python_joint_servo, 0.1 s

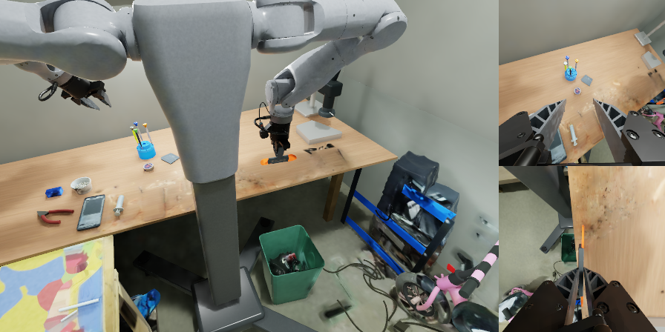R joints -16 1 -45 -134 5 44 28, 109 -271 125, -4 2 -100, 100 -7 -4, 5. L joints 57 14 -38 -123 -98 40 -7, 334 278 315, 35 -38 -85, -40 -89 23, 45. Camera -628 101 707, 75 -27 -60, -34 -94 -1
right.servo_j([-0.272, 0.022, -0.786, -2.341, 0.095, 0.766, 0.488])
right.gripper.move(0.005)
left.servo_j([0.998, 0.243, -0.668, -2.149, -1.704, 0.702, -0.129])
left.gripper.move(0.045)

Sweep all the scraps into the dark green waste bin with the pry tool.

right.servo_j([-0.238, -0.058, -0.750, -2.212, 0.309, 0.722, 0.498])
right.gripper.move(0.000)
left.gripper.move(0.046)
